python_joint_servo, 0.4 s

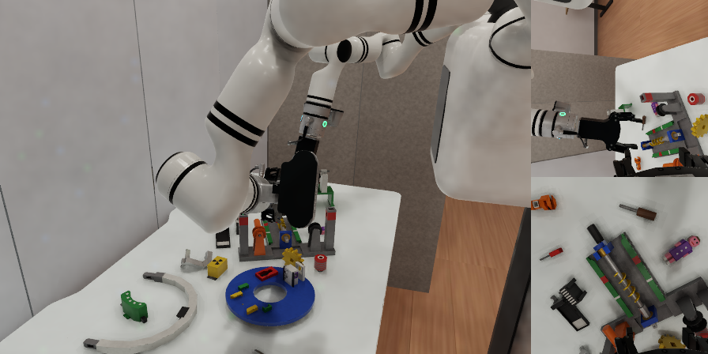R joints 52 90 53 92 -118 76 157, 350 -80 127, 16 27 -95, -98 13 -13, 61. L joints -65 -77 45 -48 -59 -86 240, 323 111 210, 0 -91 -41, -5 41 -91, 61. Camera 117 763 515, 32 -88 -37, -94 -34 0
right.servo_j([0.914, 1.576, 0.932, 1.604, -2.056, 1.324, 2.736])
right.gripper.move(0.061)
left.servo_j([-1.127, -1.346, 0.784, -0.845, -1.025, -1.507, 4.180])
left.gripper.move(0.061)

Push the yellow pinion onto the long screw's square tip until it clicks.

right.servo_j([0.799, 1.702, 0.911, 1.612, -2.151, 1.188, 2.854])
right.gripper.move(0.062)
left.gripper.move(0.062)
